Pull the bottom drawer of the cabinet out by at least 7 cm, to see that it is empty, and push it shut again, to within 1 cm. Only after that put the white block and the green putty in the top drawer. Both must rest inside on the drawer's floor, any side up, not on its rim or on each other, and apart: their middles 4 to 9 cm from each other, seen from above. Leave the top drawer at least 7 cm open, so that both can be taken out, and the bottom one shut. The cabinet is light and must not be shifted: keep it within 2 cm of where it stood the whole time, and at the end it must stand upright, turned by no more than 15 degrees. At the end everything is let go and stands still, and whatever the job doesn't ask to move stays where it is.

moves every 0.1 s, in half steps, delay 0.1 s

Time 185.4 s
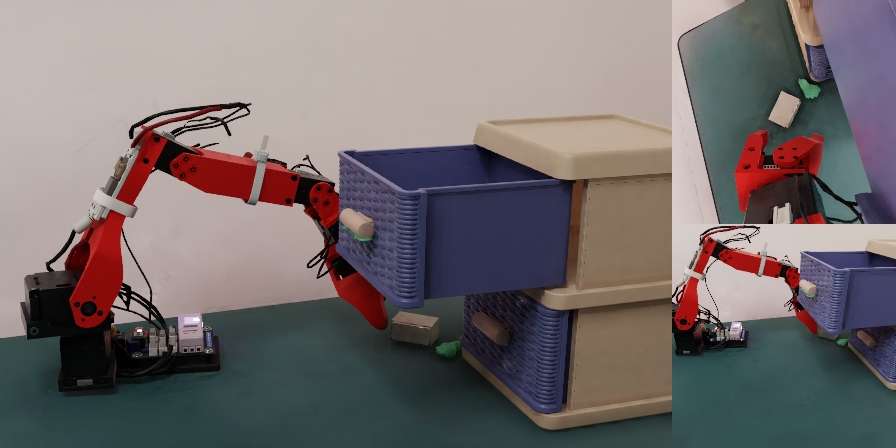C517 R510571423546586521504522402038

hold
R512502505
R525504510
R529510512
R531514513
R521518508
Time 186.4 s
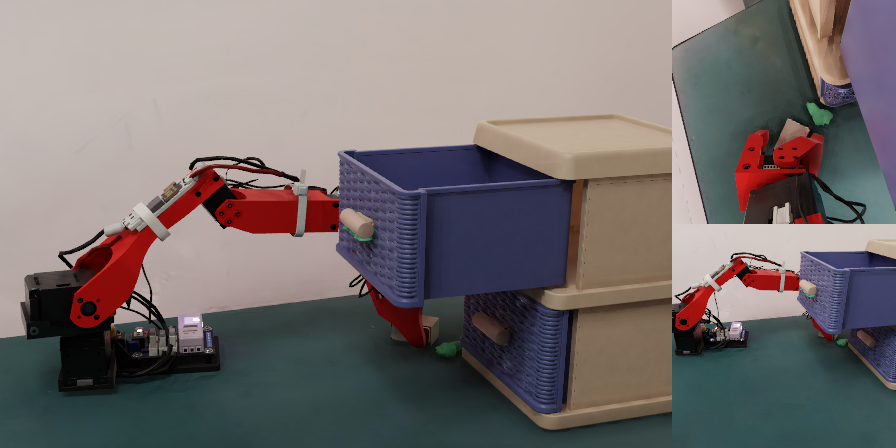C517 R517575426545587521503522402035

R500498500500500498462
R500500500500500498470
R500498500500500498480
R500498502500500498480
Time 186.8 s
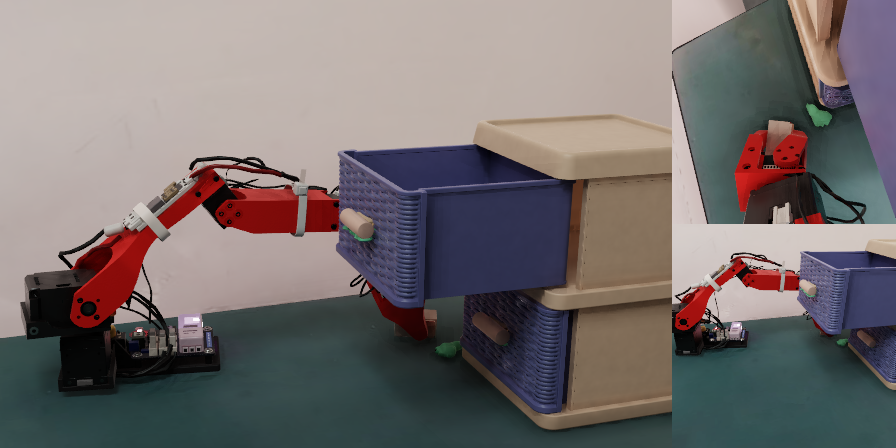C517 R517575426546586521503522402021

R500500502500500500480
R496488502500498500490
R492474503
R480472502500494500490
R470472502500494498490
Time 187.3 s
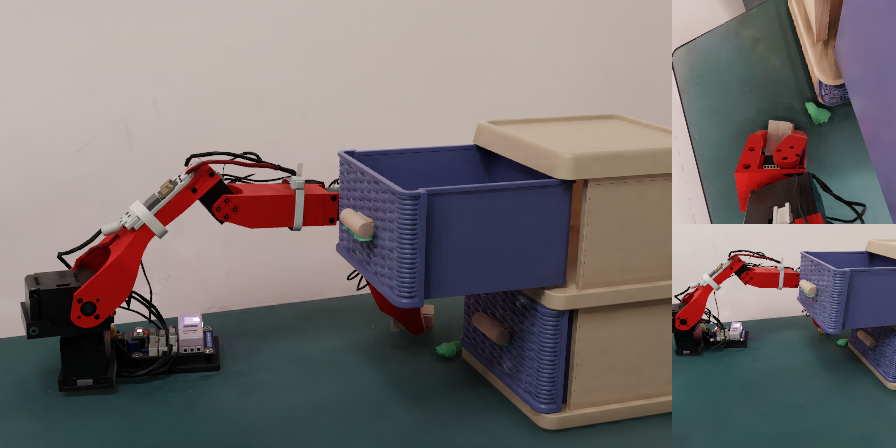C517 R515573425544587520503521402021

R474482498
R484488501
R488490501
R488490501500496496490
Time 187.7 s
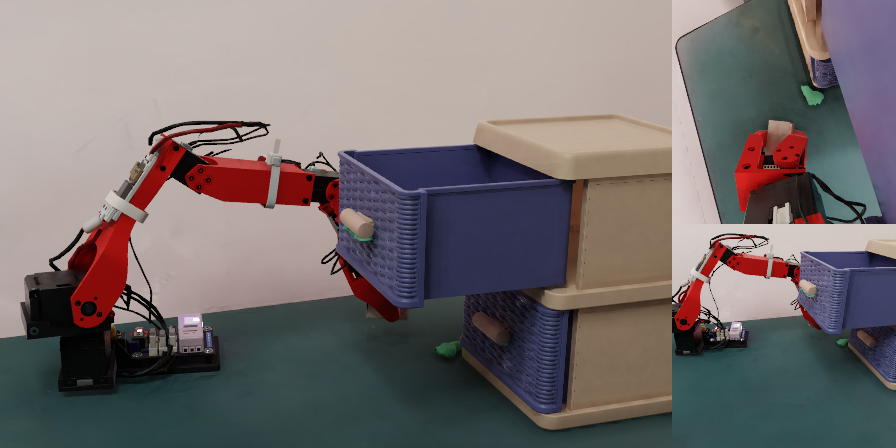C517 R511570423544587520503521402021

R492492503
R496496506
R500496506
R500496504
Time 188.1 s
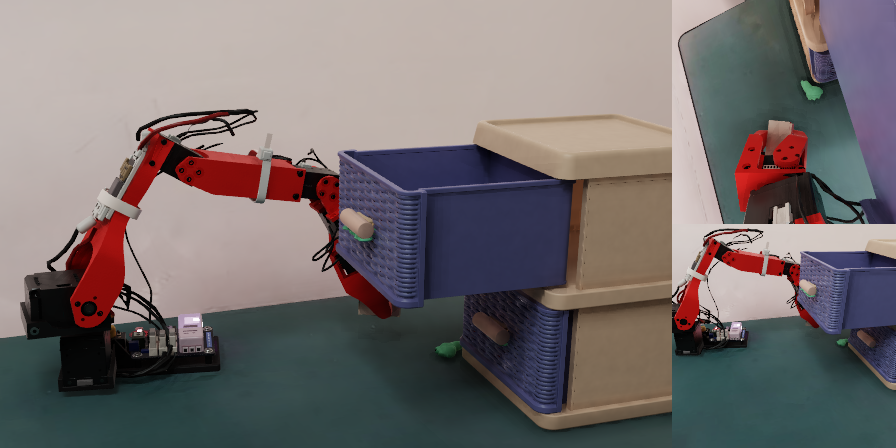C517 R510570424544587521504521402021

R500496504
R500496504
R500496504
hold
hold
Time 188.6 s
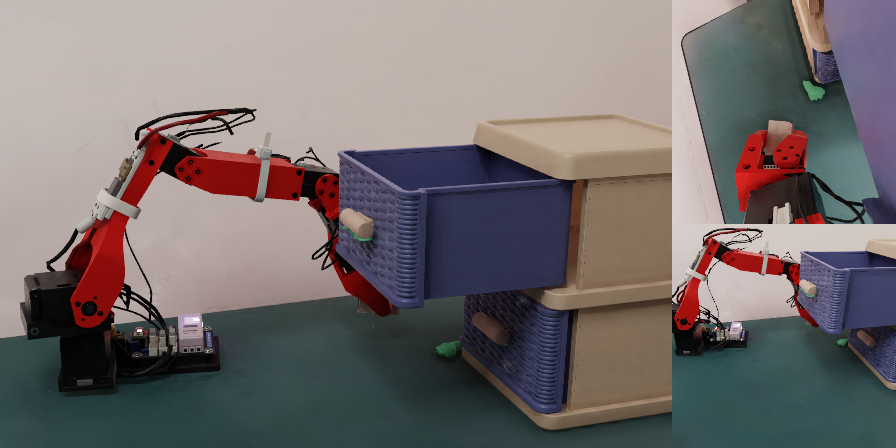C517 R510570424544587521505521402021

hold
R498482500503500492490
R494464502507498485490
R488428503515496469490
R482400503520496457490
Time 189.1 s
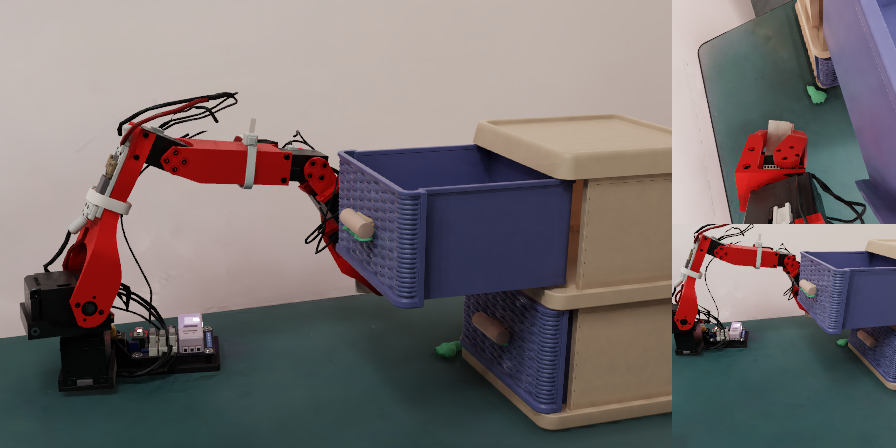C517 R508558424558576529511528405021

R480384502524494450490
R478380502526494448490
R487382485524504448490
R497386466522516450490
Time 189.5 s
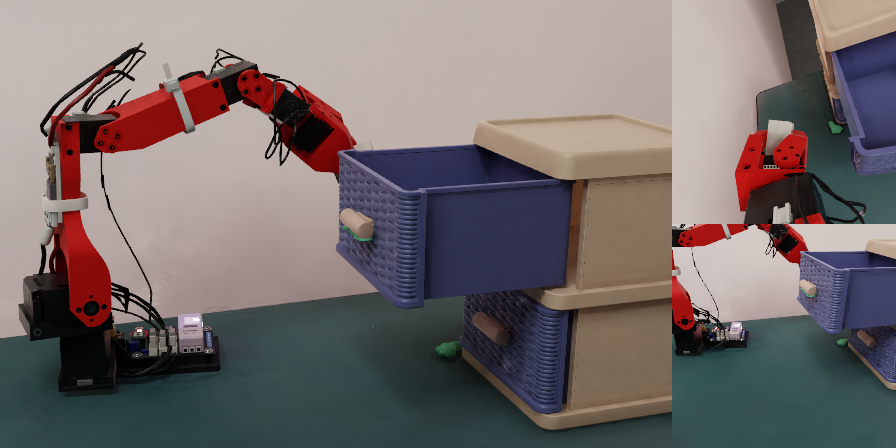C517 R505537424578547541525537411021

R524436432511542467490
R546480403503562482490
R552506398500564494490
R554516398498558498490
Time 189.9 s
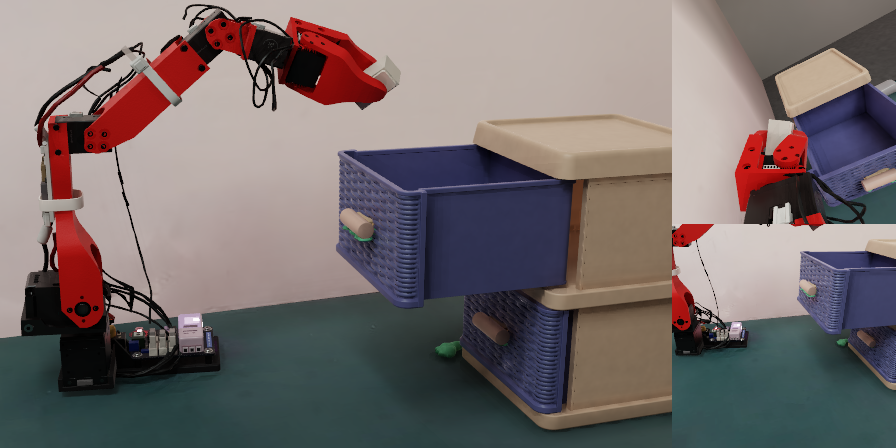C517 R512527405596528507495539408021

R549524412498546504490
R544528425500536506490
R538540455501520510490
R534552481501506516490
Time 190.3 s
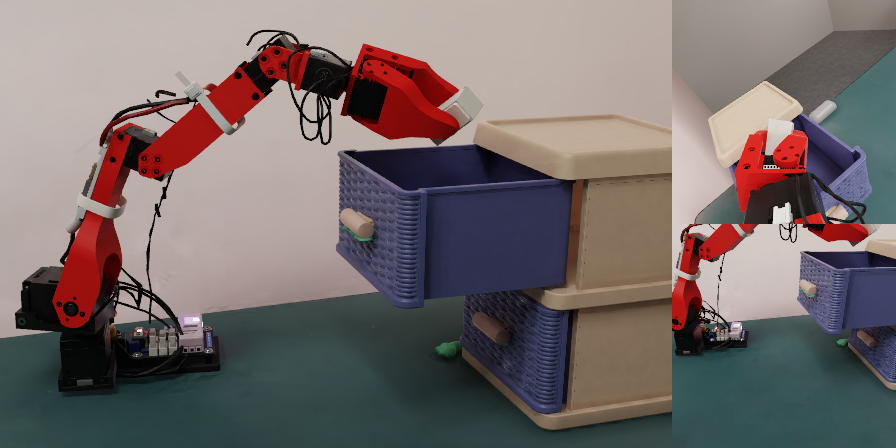C517 R520532393594531488476538411021

R527548490503502514490
R521540492503502512490
R515532493501502510490
R511532493501502510490
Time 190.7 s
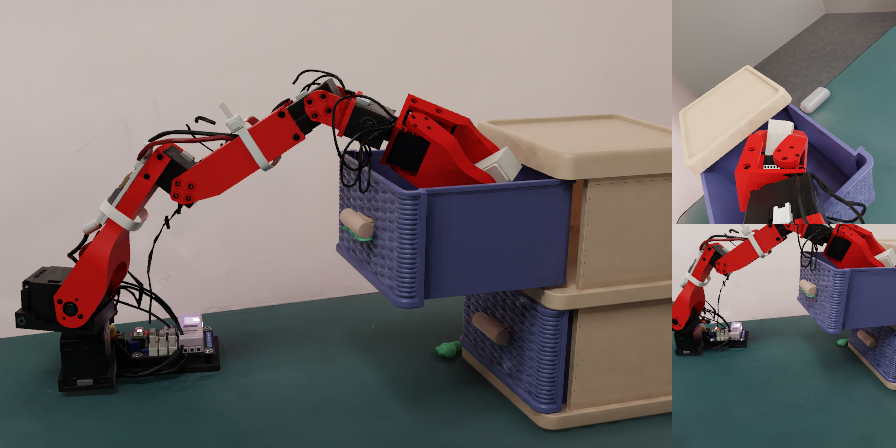C517 R525540393592537488473537411021

R507520493501502508490
R502510494
R500508494500502504514
R500506494500502502508
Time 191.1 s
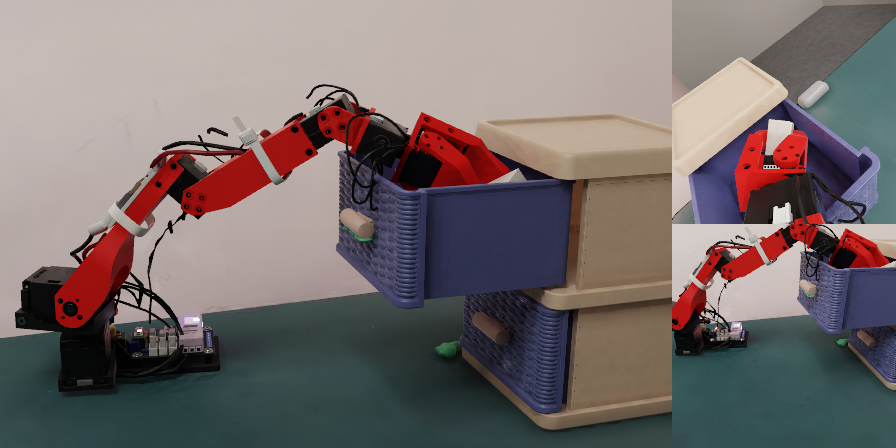C517 R526541393591539488472537411024

R500504494500502502506
R498504494
R500506496
hold
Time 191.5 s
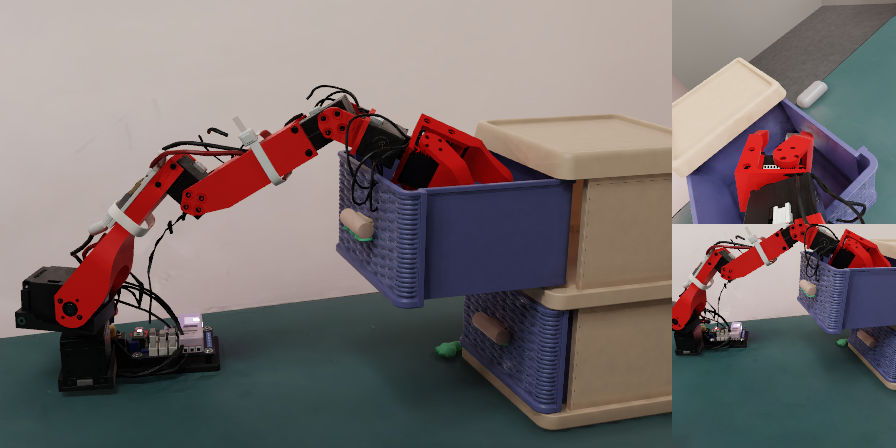C517 R526542392591540487471536411028

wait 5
R494482502500500494500
R486466503499500490500
R473450510479490488500
R461432517457480486500
